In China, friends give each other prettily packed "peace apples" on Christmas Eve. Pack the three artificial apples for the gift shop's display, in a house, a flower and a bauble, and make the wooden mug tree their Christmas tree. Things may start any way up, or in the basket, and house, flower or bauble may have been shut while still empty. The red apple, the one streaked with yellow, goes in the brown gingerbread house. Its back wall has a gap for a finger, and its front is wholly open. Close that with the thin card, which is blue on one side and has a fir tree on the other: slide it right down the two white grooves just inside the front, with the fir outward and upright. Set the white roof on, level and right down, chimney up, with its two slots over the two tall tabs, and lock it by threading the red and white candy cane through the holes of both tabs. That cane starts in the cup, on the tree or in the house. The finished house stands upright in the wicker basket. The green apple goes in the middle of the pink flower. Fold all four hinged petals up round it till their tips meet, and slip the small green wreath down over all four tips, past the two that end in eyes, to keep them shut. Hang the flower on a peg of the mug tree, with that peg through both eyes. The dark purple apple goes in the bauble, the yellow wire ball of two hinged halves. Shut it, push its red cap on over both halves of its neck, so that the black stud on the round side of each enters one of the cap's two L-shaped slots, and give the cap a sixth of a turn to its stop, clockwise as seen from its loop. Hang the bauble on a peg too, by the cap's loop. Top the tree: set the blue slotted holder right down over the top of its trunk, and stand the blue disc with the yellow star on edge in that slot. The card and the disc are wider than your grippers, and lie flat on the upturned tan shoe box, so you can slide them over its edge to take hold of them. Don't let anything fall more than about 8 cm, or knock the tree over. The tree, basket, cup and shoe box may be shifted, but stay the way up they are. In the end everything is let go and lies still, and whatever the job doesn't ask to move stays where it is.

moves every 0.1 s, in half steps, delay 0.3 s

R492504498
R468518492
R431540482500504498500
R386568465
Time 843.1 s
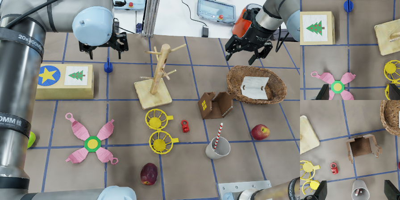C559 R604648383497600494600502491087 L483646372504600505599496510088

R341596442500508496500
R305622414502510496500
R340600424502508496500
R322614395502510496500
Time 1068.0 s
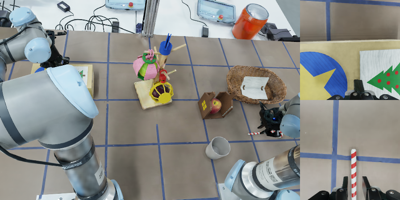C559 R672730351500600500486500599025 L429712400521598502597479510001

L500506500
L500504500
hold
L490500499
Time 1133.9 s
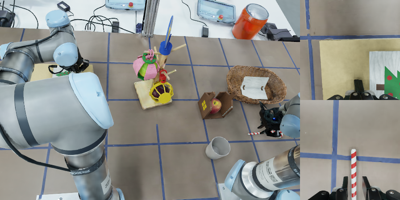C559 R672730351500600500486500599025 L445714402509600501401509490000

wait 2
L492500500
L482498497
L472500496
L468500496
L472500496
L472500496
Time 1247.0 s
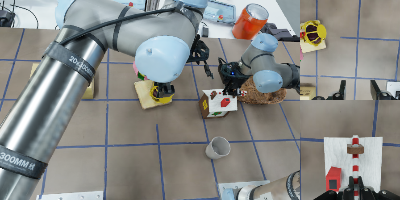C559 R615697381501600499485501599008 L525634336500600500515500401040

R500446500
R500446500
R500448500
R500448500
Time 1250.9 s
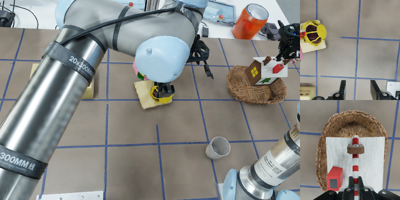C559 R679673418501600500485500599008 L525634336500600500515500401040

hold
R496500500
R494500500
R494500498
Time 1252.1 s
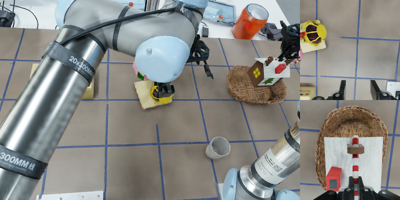C559 R680674419500600500485500599008 L525634336500600500515500401040

R502536500
R500544500
R500548500
R500552500
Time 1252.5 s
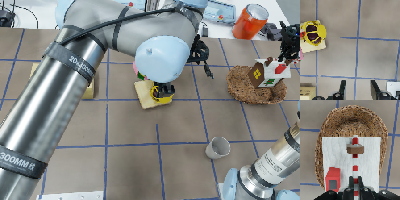C559 R680675419501600500485500599008 L525634336500600500515500401040

R502548500
R502548500
R502550502
R502552502
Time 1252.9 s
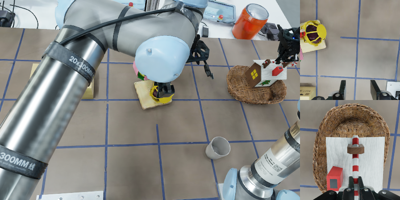C559 R680681419501600500485500599008 L525634336500600500515500401040

R500554500
R500554500
R500554500
R500546500
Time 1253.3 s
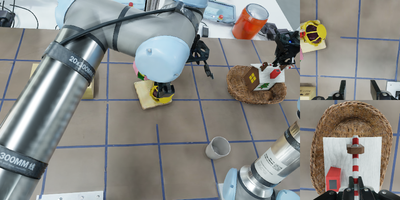C559 R680686419501600500485500599008 L525634336500600500515500401040

R500540500
R500534500
R500530500
R500522500
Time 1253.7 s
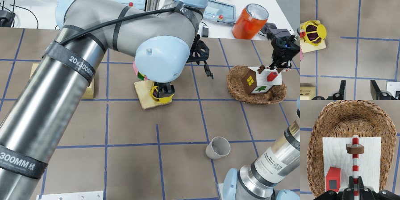C559 R680691419501600500485500599008 L525634336500600500515500401040

R500516500
R500512500500500502514
R500508500500500502512
R500506500500500502512
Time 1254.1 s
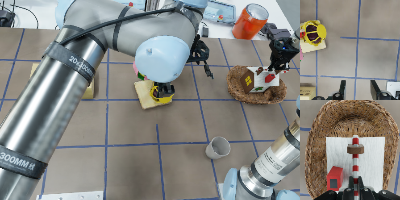C559 R680694419501600500485500599008 L525634336500600500515500401040

R502504500500500500512
R502502500500500500511
hold
hold
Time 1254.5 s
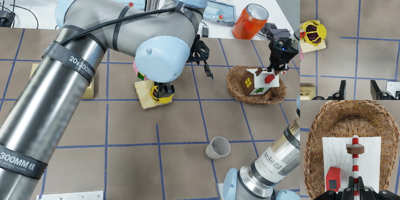C559 R680694419500600500485500599022 L525634336500600500515500401040

hold
hold
hold
hold
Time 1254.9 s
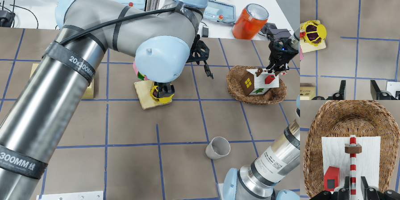C559 R680695419500600500485500599020 L525634336500600500515500401040

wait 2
R500486500
R500474500
R500462500
R500452502
R500448502
R500448502
R500450502
R500462500
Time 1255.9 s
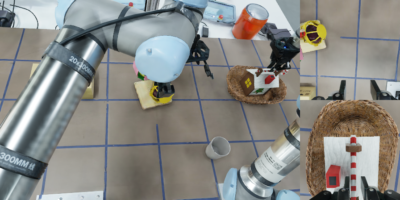C559 R680690419500600500485500599020 L525634336500600500515500401040

R500474500
R500484500
R500490502
R500492502
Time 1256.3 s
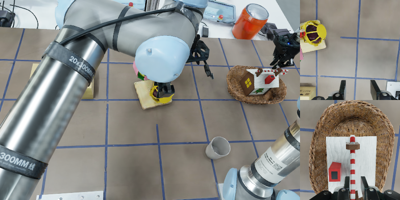C559 R680686419500600500485500599020 L525634336500600500515500401040

R500494502
hold
hold
hold
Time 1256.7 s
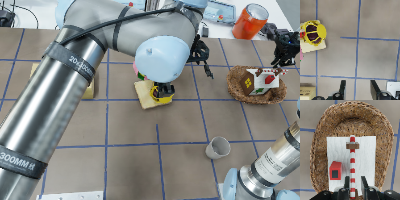C559 R680685419500600500485500599020 L525634336500600500515500401040

hold
hold
hold
hold
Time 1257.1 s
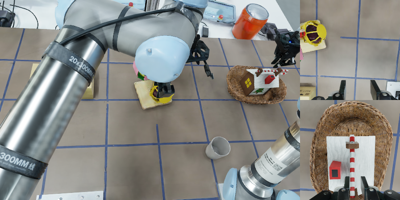C559 R680684419500600500485500599020 L525634336500600500515500401040

hold
hold
hold
hold
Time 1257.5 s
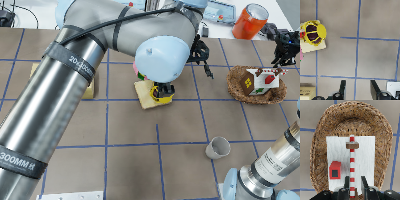C559 R680684419500600500485500599020 L525634336500600500515500401040

hold
hold
hold
hold
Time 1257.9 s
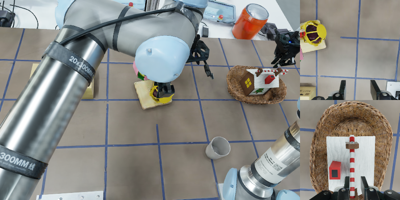C559 R680684419500600500485500599020 L525634336500600500515500401040

done
